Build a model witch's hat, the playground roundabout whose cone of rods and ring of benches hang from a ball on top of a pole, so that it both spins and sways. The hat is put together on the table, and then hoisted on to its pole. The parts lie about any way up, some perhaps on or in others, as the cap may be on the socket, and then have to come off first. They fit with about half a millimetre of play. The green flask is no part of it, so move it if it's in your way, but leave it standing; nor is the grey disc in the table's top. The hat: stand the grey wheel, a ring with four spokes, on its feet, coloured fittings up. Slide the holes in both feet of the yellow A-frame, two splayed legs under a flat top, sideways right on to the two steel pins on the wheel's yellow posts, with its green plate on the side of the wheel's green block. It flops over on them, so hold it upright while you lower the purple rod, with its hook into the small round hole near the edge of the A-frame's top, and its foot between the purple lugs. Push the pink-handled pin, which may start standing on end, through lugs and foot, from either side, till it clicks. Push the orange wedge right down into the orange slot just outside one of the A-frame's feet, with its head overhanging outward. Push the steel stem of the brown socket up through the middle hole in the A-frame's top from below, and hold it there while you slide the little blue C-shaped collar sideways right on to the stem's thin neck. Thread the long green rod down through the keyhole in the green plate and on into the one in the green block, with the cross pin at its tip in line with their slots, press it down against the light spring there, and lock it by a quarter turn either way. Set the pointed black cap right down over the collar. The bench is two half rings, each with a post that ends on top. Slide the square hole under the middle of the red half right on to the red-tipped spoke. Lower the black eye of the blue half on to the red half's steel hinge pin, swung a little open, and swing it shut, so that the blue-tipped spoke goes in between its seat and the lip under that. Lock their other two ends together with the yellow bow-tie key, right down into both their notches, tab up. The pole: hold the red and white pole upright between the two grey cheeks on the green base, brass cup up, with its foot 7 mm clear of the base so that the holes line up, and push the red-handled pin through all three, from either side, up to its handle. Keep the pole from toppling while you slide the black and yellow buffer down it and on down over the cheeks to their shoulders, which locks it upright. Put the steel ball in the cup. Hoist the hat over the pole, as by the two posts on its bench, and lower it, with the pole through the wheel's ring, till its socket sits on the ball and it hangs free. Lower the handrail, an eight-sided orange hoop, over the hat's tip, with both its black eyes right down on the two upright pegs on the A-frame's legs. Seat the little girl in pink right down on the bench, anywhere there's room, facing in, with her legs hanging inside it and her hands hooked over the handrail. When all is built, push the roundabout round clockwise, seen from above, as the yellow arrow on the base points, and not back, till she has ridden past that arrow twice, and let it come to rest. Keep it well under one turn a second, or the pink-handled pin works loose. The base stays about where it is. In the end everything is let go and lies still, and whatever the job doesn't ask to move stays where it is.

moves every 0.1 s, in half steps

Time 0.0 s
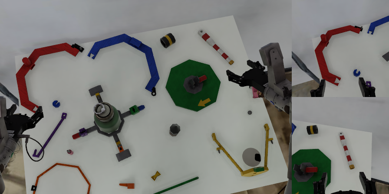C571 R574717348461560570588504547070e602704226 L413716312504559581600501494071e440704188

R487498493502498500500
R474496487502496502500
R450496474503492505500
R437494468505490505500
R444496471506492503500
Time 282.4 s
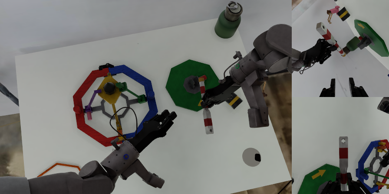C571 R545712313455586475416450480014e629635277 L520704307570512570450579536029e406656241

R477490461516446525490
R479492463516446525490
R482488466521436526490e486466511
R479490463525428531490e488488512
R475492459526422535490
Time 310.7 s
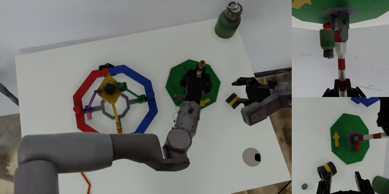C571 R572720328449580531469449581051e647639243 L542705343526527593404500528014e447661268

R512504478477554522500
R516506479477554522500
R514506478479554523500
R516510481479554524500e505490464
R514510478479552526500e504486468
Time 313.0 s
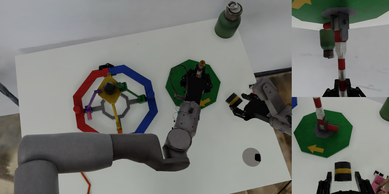C571 R576733325451570552573500569051e648639239 L542705343526527593404500528014e447661268

R493516507
R493514505
R495514505
R493512505500500500494
R493512503500500500494
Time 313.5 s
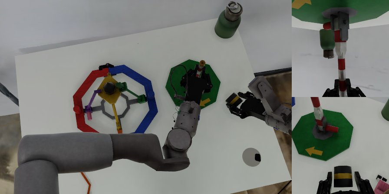C571 R574736327451570552573500569049e647639243 L542705343526527593404500528014e447661268

R496510501
R498508500
R500504500498500500460
R500504498498500500460
R500502498498500500463
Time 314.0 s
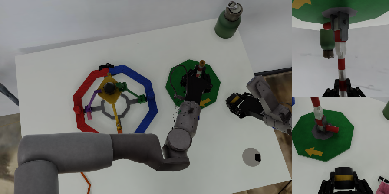C571 R573737327451570552573500569038e646639245 L542705343526527593404500528014e447661268

R500502498500500498463
R502502498500500498463
hold
R499502496
hold
hold
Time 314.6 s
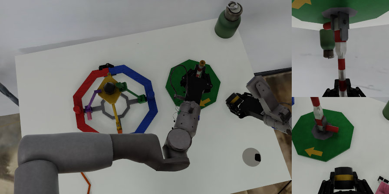C571 R573737327451570552573499568038e646639245 L542705343526527593404500528014e447661268

hold
hold
R500482500
R500464502
R492428511512490492490
R484402519519478483490
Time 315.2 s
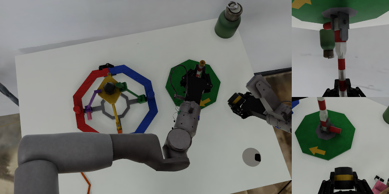C571 R573730326453573550568494573038e647639240 L542705343526527593404500528014e447661268

R475394522525468478490
R473396523528460473490
R472410521530458469490
R471420523530458469490
R470434519528456469490
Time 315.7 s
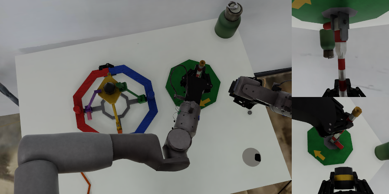C571 R569712328455575549537465586038e648639236 L542705343526527593404500528014e447661268

R470438521529456467490
R468444518529456467490
R466446518529454467490
R466450516529454467490
R468452516529454467490
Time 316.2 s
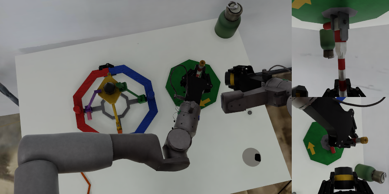C571 R562700332460577550482440578038e647638244 L542705343526527593404500528014e447661268

R467454514529454467490
R467452514529454467490
R467454514527454466490
R469454514527454466490
R470454517529456467490
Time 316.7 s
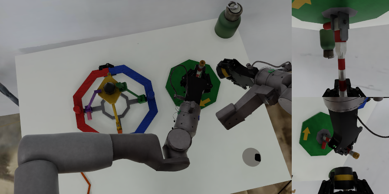C571 R555691335464577552436438546038e644636252 L542705343526527593404500528014e447661268

R472456517529456467490
R471458515527454464490
R472460517527456464490e485502536
R472462517529456465490e483506533
R471476511525456466490
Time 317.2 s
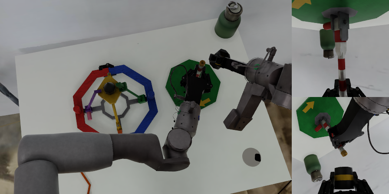C571 R549682338466575557409459501038e641635260 L542705343526527593404500528014e447661268

R471480511525456466490
R473480515527456464490
R471496513527456464490
R471512513525454466490
R478532508517466473490
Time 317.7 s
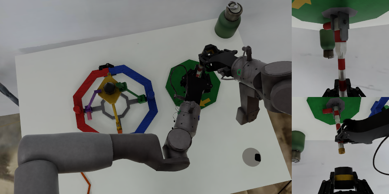C571 R543681341466572561408490461038e637634266 L542705343526527593404500528014e447661268

R487544506512478480490
R492540498504488491490
R498532498
R502514502
R502504500
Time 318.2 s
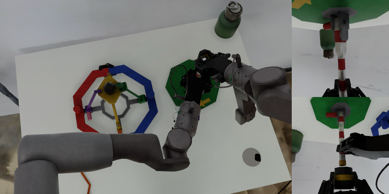C571 R541689341466571561412499452038e636636268 L542705343526527593404500528014e447661268

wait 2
R502500502
R501500504
R502506502
R502510502
R500508500
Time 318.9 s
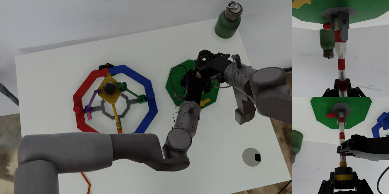C571 R541690342466571561412499452038e636636268 L542705343526527593404500528014e447661268

R500506500
hold
R500504500
R500504502
R500504500
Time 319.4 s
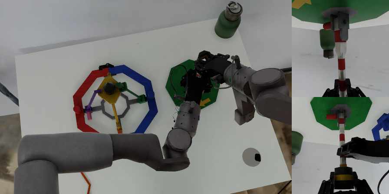C571 R541692342466571561412499452038e636636268 L542705343526527593404500528014e447661268

R500504502
R500504502
R500508500
R500512500
R500512500
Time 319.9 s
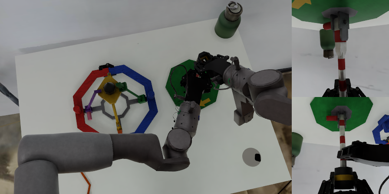C571 R542693342466571561412499452038e636637268 L542705343526527593404500528014e447661268

R500510500
R500510502
R498508500
R498506500
hold
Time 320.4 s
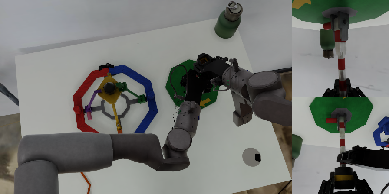C571 R541695342466571561412499452038e636637268 L542705343526527593404500528014e447661268

hold
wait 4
L500500500500500500514
L500500500500500500507
L500500500500500500505
hold
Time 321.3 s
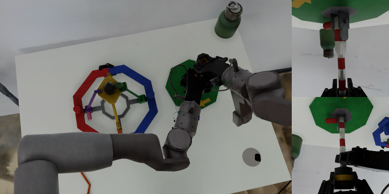C571 R541696342466571561412499452038e636637268 L542704343526526593404500528021e447661268

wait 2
L497500493
L496500489
L493496482500500500505
L492494478500500500505
L493496482e488518490
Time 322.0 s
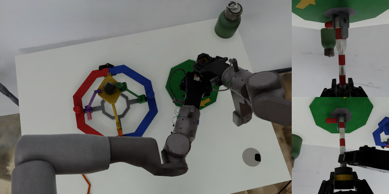C571 R541695342466571561412499452038e636637268 L541703339527526593404500528025e445661267

L493498484e488522488
L493502484
L495500485
L494498487
L492500486
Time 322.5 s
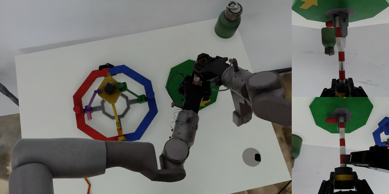C571 R541695342466571561412499452038e636637268 L540702336527526593404500528025e443663266

L494500487e492520488
L494500487e490522486
L496502491
L496502497
hold
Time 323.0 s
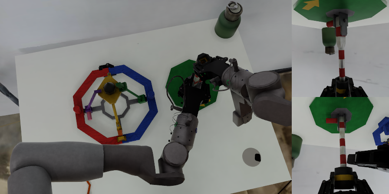C571 R541695342466571561412499452038e636637268 L539702334527526593404500528025e441665264

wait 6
L497494485
L493490470
L483488450
L471490439e462518476
L470492443e463524472
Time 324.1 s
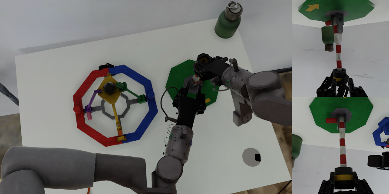C571 R541695342466571561412499452038e636637269 L535699324527526593404499528025e435666261

R500508500 L461490450
R500514500 L452482454
R500522498 L445480457
R500538498 L451470493e446498465
R500552498 L456462528e453494469
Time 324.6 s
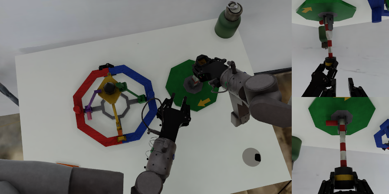C571 R541700342466571562412500452038e635638269 L523694317527527592404499528025e424666255

R503554496 L462462541
R501556496 L486474542
R500556498 L504486542
R501554496 L511492539
R501540496 L508494530e512512502
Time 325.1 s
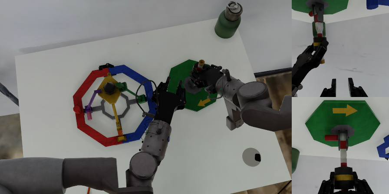C571 R541712342466571562412500452038e634641271 L521690327527527593404500528025e422664254

R501532496 L508494520e509516498
R500528498 L506500511
R500526498 L507500507
R500522498 L505500507
R500518498 L505500507
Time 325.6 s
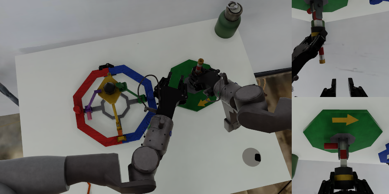C571 R541718342466571561412500452038e633642272 L522689329527526593404500528025e423666254

R500514498 L503500505
R500514498 L502498502
R500516498 L502498502e501514494
R501514496 Le502516492
R501508496
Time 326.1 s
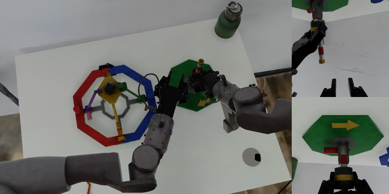C571 R541720342466571561412500452038e632643272 L522689330527526593404500528025e423668253

hold
hold
hold
hold
hold
R500506498
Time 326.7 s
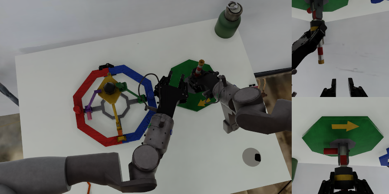C571 R541721342466571561412499452038e632643272 L522689330527526593404500528025e423668253

R500510498
R500510498
R500506500
R500506502
R500506502
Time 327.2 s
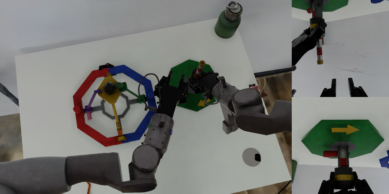C571 R541723342466571561412499452038e632644273 L522689330527526593404500528025e423668253

R500506500
R500504500
R500504500
R500504500
R500504500
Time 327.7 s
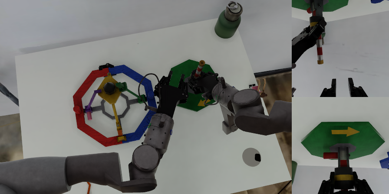C571 R541724342466571561412499452038e632644273 L522689330527526593404500528025e423668253

R500506500
R500506500
R500506500
R500508500
R500510500
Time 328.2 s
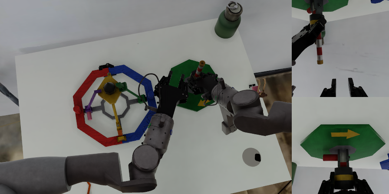C571 R541725342466571561412499452038e632645273 L522689330527526593404500528025e423668253

R500514500
R500514500
R500512500
R500508500
R500506500
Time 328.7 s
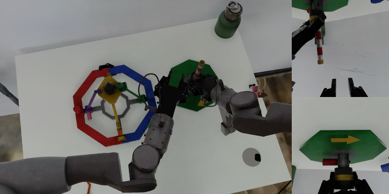C571 R541727342466571561412499452038e631645274 L522689330527526593404500528025e423668253

R500504500
R500504500
R500504500
hold
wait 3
R502502500500500498514
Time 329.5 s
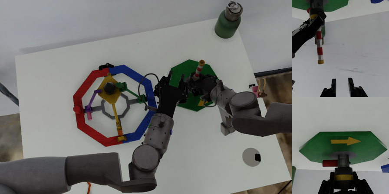C571 R541728342466571561412499452038e631646274 L522689330527526593404500528025e423668253

R502502500500500498507
R500502500500500500506
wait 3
R502494498
R505492495
R506484489500500500505
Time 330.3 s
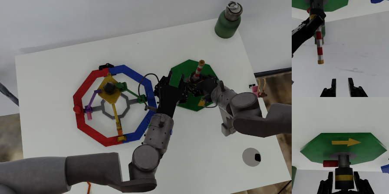C571 R542728341466572561412500452046e632645273 L522689330527526593404500528025e423668253

R507478483500500500505
R510470480
R510468478
R507474483
R504482489
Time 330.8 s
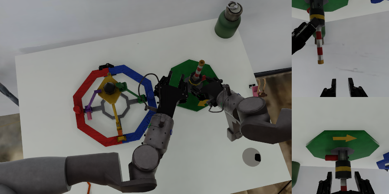C571 R544723336467572561412500452049e635643269 L522689330527526593404500528025e423668253

R503490496
R500494500
R498496500
R498496500
R498496500
hold
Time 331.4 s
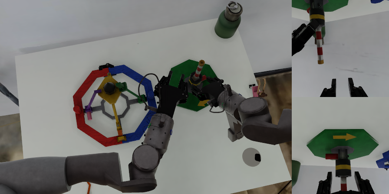C571 R544722336466572561412500452049e636643267 L522689330527526593404500528025e423668253

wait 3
R506490491
R512480482
R532478470494504497478
R552482463487508495478
R539486477491506496486
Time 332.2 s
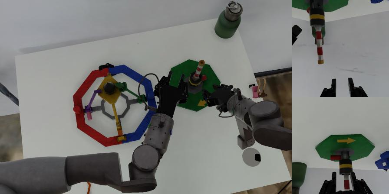C571 R551718330470576558411499455029e640641261 L522689330527526593404500528025e423668253

R544496482491508496500
R556510474483510493500
R553510480485510493500
R552506483485510495500
R561510477481512494500
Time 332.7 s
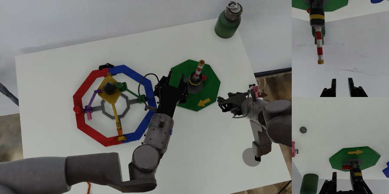C571 R562720324477584549408498461028e644639254 L522689330527526593404500528025e423668253

R554508484485510493500
R554508484485510493500
R563510478481512492500
R558508485485512493500
R552508485487510493500
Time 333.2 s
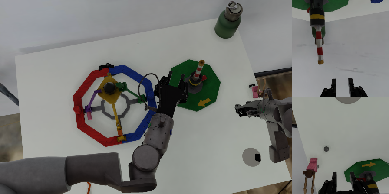C571 R577723318487592537405498470028e646638247 L522689330527526593404500528025e423668253

R550510483485510493500
R550508485487510495500
R536504493491508496500
R525512497494506497500
R516520501496504497500
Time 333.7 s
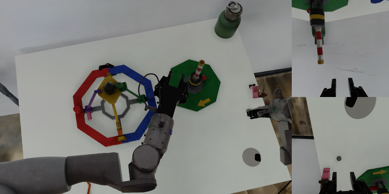C571 R586724314493596528403500476028e647638244 L522689330527526593404500528025e423668253

R513524498
R509520498496502499500
R509518498
R506514499496500499500
R504514501
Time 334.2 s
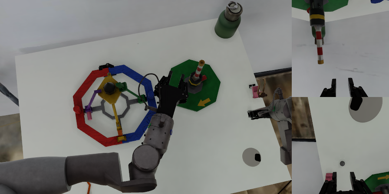C571 R588728314494596526403500478028e646638245 L522689330527526593404500528025e423668253

R502516502
R500518502
R502512500
R502506498
R502504498
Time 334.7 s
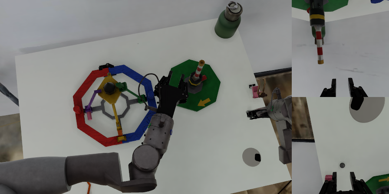C571 R588730315494596526403500477028e646638247 L522689330527526593404500528025e423668253

R502504498
R502504498
R502504498
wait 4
R499514504
R498526508
R497528506
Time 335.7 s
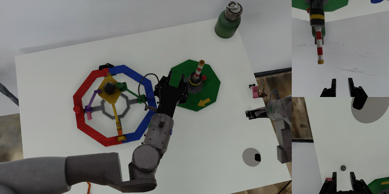C571 R588734316494596526403500478028e645639248 L522689330527526593404500528025e423668253

R497522504
R498518502
R500516502
R500514502
R500512502500502500492
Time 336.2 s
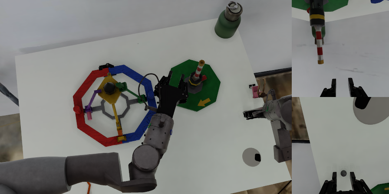C571 R588738317494596526403500478027e645639251 L522689330527526593404500528025e423668253

R499512504500502500492
R500510502500500500495
R500506500
R498504500500500500479
R498502500500500500479
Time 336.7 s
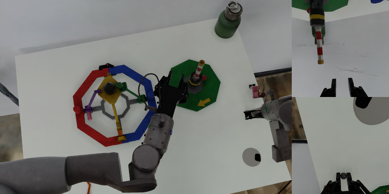C571 R588740317494596526402500478013e644639252 L522689330527526593404500528025e423668253

R500500500498500500488
R500500500498500500488
R500500500500500500488
hold
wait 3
R500484500
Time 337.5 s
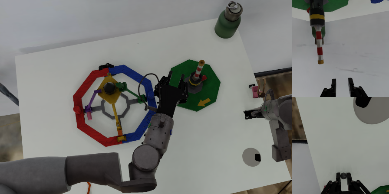C571 R588739317494597525402500478013e644639253 L522689330527526593404500528025e423668253

R500468500
R479440516502498500490
R460422529504494501490
R435414543506488501490
R424416547504486501490
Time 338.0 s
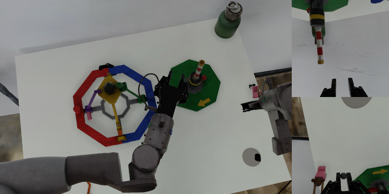C571 R582727320494597524403500475013e643639254 L522689330527526593404500528025e423668253

R415416549504484501490
R419416552504486501490
R419416552504486501490
R421416552504486501490
R421416550504486501490
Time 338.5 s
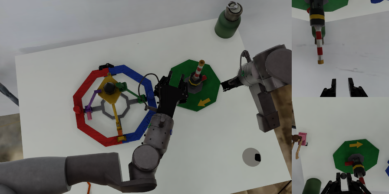C571 R562708329491597523407500463013e634635271 L522689330527526593404500528025e423668253

R422416548504486501490
R420416548504488501490
R422416548504488501490
R442446536504490501490
R467476524504494501490e470460517
